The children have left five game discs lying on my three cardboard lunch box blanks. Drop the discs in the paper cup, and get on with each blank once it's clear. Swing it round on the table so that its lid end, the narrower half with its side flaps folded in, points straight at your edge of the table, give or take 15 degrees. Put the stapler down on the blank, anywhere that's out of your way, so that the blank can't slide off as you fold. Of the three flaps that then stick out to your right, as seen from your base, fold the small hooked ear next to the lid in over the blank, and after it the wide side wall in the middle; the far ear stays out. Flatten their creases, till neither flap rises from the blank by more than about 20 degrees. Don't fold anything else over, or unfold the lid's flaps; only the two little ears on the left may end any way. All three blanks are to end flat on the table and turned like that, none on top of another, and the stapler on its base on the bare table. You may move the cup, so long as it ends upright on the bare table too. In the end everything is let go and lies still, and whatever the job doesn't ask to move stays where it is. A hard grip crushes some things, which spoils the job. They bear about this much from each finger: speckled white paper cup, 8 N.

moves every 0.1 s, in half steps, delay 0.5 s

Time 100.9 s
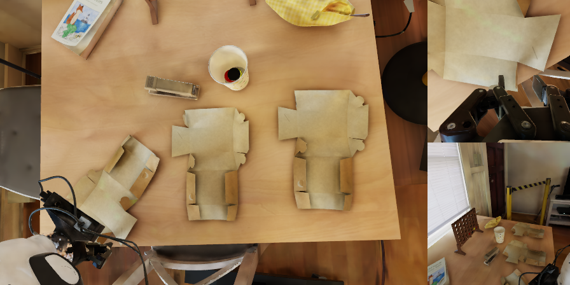C574 R379707220500600501587500451046e430550175

R500500500500500500486
hold
hold
hold
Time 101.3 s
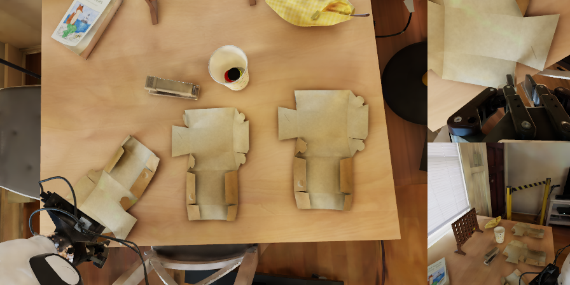C574 R380707219500600501587500451014e430550175

hold
hold
hold
hold
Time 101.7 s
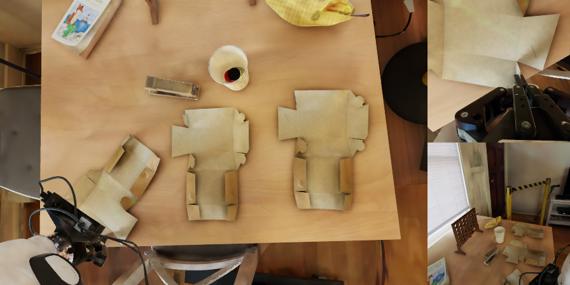C574 R380707219500600501587500451003e430550175

hold
R483500509500516500498
R465500519500532500498
R450500530500544500498
R440504537497550500498
R436510538496552499498
R436516541494554500498
R436520544493556499498
R439522547493556499498
R441522551494556497498
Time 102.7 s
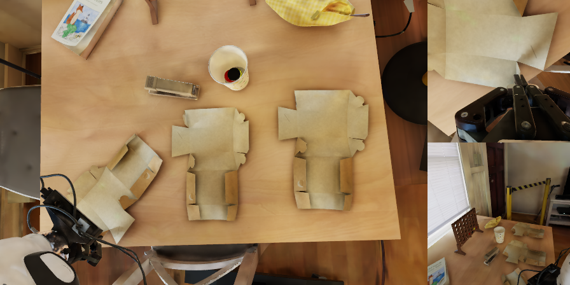C574 R376705222499600502579502439003e429550175

R439522553494556497498
R441522554494556497498
R442522555493556499498
R446524557493556499498
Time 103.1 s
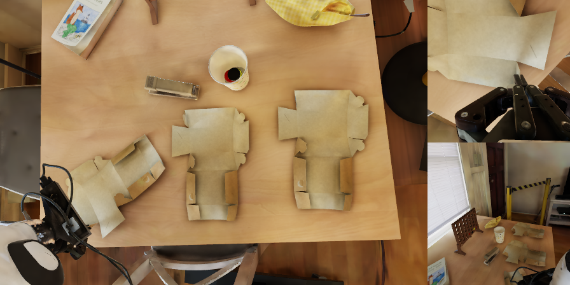C574 R368704228499600503561503421003e426552177

R449524559494556497498
R454526561494556497498
R454526561494556497498
R455526562494556497498
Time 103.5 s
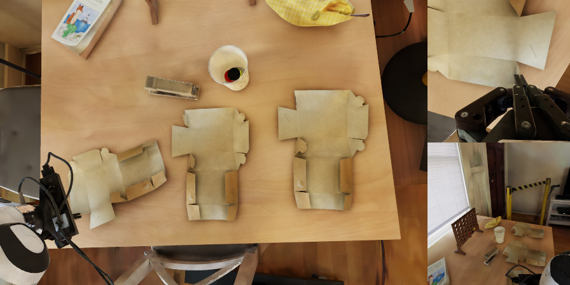C574 R360704236499600503534503406003e421556181

R458526562494556497498
R461528562494556497498
R463528562493556499498
R466528562493556499498
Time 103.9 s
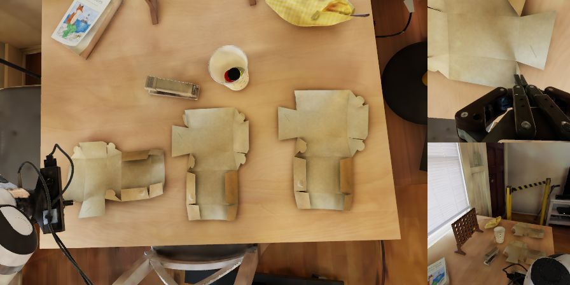C574 R355704244499600503510503401003e418559183

R469528562494554497498
R473530560494554497498
R475530559494554497498
R477530556494556497498
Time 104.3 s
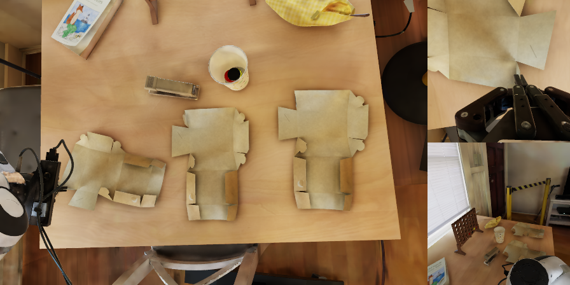C574 R350703254499600503479502402003e414564187

R480530556494556497498
R483530553494556497498
R484532551494554497498
R487532548494554497498
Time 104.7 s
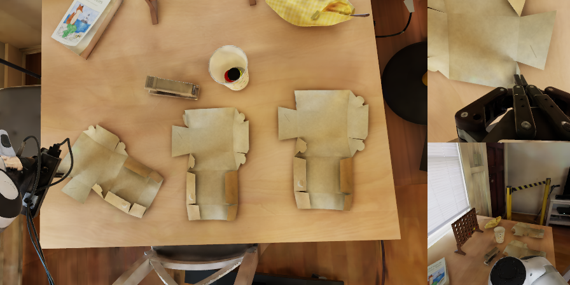C574 R347703264499600502453502412003e411569189

R490532546494554497498
R493532543494556497498
R495532537494552497498
R495532526494540497498
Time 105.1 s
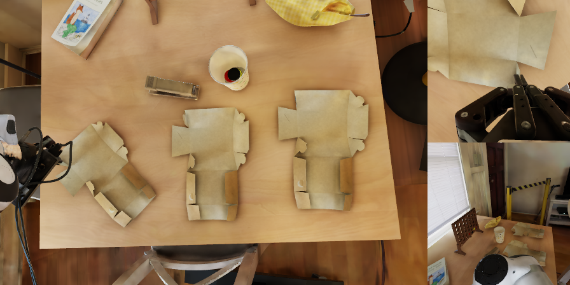C574 R346703272499600502431501428003e408573192

R495532520494536497498
R496530516494534497498
R498530514494534497498
R497530509494526497498
